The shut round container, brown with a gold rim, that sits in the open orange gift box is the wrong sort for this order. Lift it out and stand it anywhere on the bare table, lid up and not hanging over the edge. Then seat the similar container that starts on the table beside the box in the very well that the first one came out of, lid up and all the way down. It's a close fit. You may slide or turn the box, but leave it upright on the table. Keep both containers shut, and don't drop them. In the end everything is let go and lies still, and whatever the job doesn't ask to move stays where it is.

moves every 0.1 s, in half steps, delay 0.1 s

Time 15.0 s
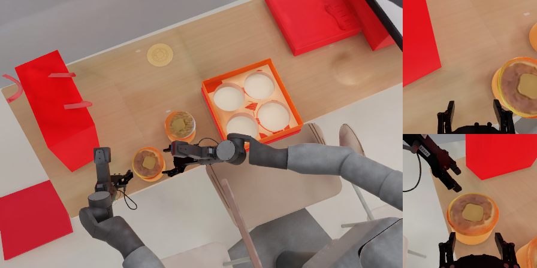C572 R465806321415553501502500600070e599755307 L426807313498583556600498506070e482728219

R494518497 L509516504501500497500
R488506495 L516506507
R487492489501498502500 L526500513502502496500
R487484485500496504500 L531502514501504495500
R491486484e495486507 L528504512500506493500
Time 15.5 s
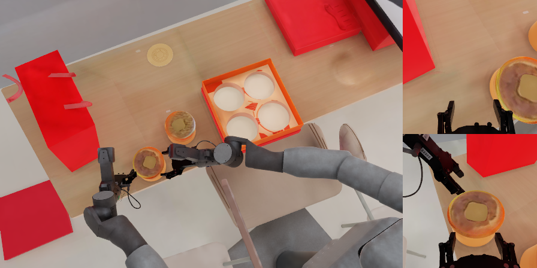C572 R463808320415553502502500600070e597754305 L429809314499582557600496506070e483730219

R490486483e493486508 L530504515500506493500
R491486484501494502500 L528504516501506495500
R491486484499494503500 L528502516501506497500
R491486484 L527502514
R490486483 L527504514501504497500
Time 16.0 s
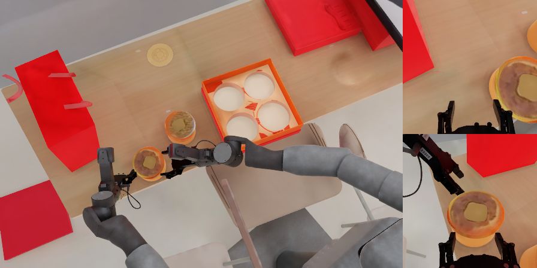C572 R463808321415553501502500600071e596753306 L429809314500583556600496506069e483730220

R490486483 L527504514501504495500
R490486483 L529504513501504495500
R489486481 L528504512501506495500
R491486480 L528504512500506496500
R491486480 L526504513500504496500
R490486483 L527504514501504497500
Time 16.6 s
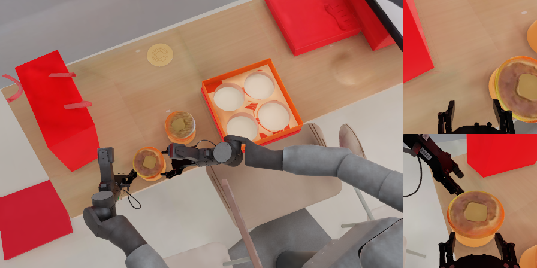C572 R463808321415553501501500600071e596753306 L429809314501583556600495506069e483729219

R490486483 L527504514502506496500
R490468483 L527486514501506495500
R489450481 L526468513501504495500
R488422484499496505500 L525436515502506496500
R489404485499496505500 L524418518502506496500
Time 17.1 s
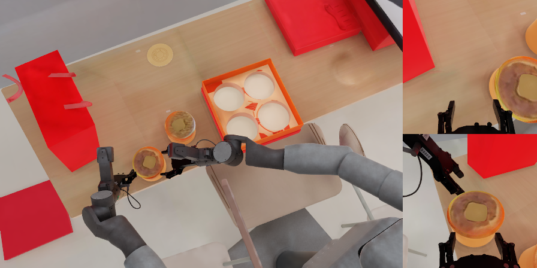C572 R463803320416554501501500600071e598752308 L429804313501583556600495506069e482727217

R490394487499496505500 L525408520502506496500
R492394486500496504500 L526408517503506498500
R513404495501494502500 L545414522503504498500
R532412503499490498500 L564424527
R574454540502490487500 L582452526500500500500
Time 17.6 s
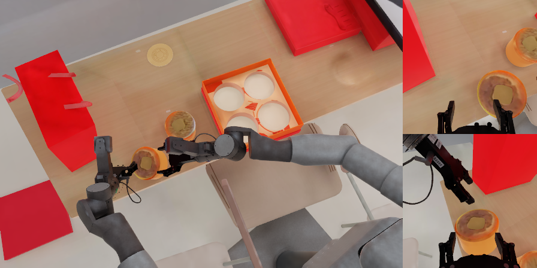C572 R466781318416555497497501600070e603747316 L437784317503582557600493504070e479720212

R598478554503486482500 L602476529498498501500
R612494562504484479500e576458567 L628494534497500499500e499534487
R613498564504484479500 L629500531497500499500e503544498
R614498566506484478500 L630500533499498498500
R614498566508484477500 L631500535498498501500
